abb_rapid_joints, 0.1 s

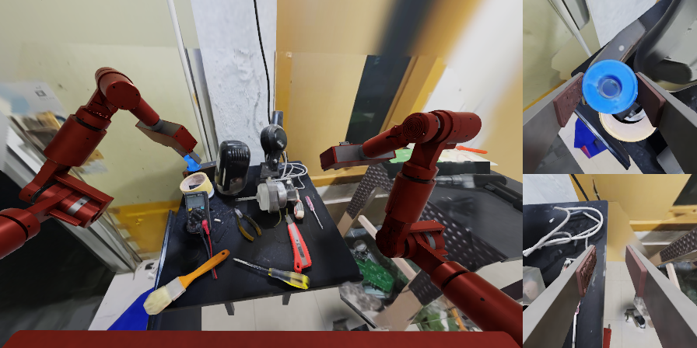R joints 163 -97 -90 -93 0 124 -3, 591 -236 126, 66 10 -74, 15 -99 0, 32. L joints -162 -83 131 -82 -46 105 -21, 639 250 130, 40 -22 -89, -47 -88 0, 52. Torso joints 540. Base. Head 0 37. Camera 107 1 469, 79 0 -61, 0 -100 0
T_ROB_R: MoveAbsJ [163.0,-97.1,-89.8,-93.2,-0.4,124.4,-3.3], vmax, fine, tool0;
T_ROB_R: g_MoveTo 32.0;
T_ROB_L: MoveAbsJ [-161.5,-82.5,130.5,-82.4,-46.0,105.1,-20.5], vmax, fine, tool0;
T_ROB_L: g_MoveTo 51.8;
Set_torso [540.5];
Set_base [0.0,0.0,0.0];
Set_head [0.0,37.1];

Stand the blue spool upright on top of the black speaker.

T_ROB_R: g_MoveTo 32.3;
T_ROB_L: MoveAbsJ [-162.0,-83.7,131.2,-76.9,-43.1,101.5,-20.2], vmax, fine, tool0;
T_ROB_L: g_MoveTo 11.0;
